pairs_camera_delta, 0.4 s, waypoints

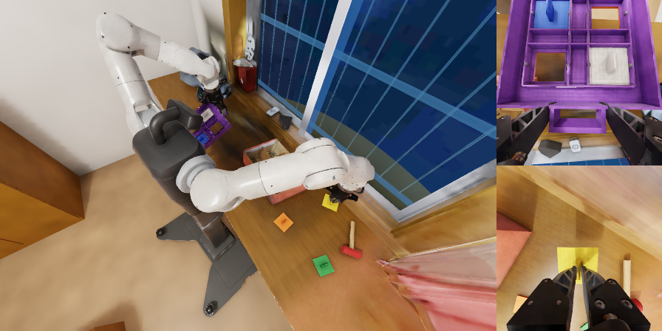R 405 174 880, 0 58 82, 88 38 -27, 8. L -151 -298 1003, 9 45 89, -56 -71 42, 76. Camera 913, 0 -58 -82

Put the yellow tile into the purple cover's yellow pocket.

R: position x=+0 y=+0 z=+0 rotation rx=-0.1 ry=+0.0 rz=+0.0 grip=-8 | L: position x=+20 y=-30 z=+77 rotation rx=-8.3 ry=-11.1 rz=-20.2 grip=-40
